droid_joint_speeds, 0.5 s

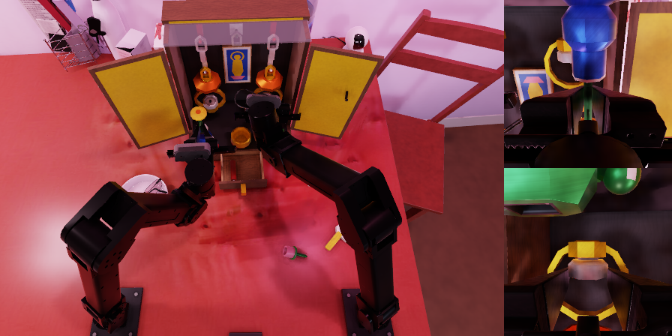R joints 32 123 84 14 32 14, 541 -60 141, 94 -2 -35, 2 100 0, 40. L joints -37 113 47 66 -42 0, 448 115 151, 100 10 0, -10 100 0, 9. Camera -5 -4 861, 43 -2 -90, 0 -100 2

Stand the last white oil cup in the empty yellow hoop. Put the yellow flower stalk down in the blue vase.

[0.00, 0.03, -0.03, 0.06, 0.00, 0.00, 1.00, 0.00, 0.00, 0.00, 0.00, 0.00, 0.00, 1.00]
